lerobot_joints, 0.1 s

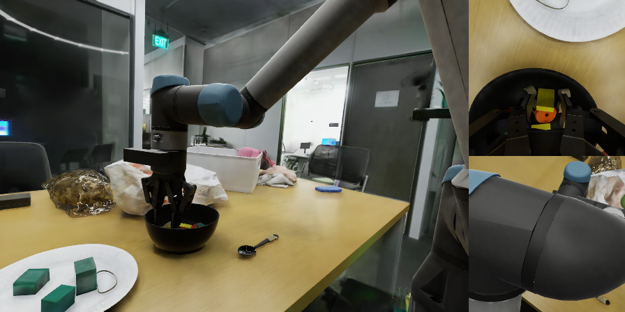R joints -173 -70 113 -133 -90 -98, 509 200 68, 0 0 -100, 97 26 0, 38. Camera 95 492 276, 62 -77 -12, -77 -63 7
{"j1.pos": -172.6, "j2.pos": -70.4, "j3.pos": 112.9, "j4.pos": -132.5, "j5.pos": -90.2, "j6.pos": -97.6, "grip.pos": 45}

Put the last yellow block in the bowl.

{"j1.pos": -172.6, "j2.pos": -71.1, "j3.pos": 112.6, "j4.pos": -131.5, "j5.pos": -90.3, "j6.pos": -97.6, "grip.pos": 44}
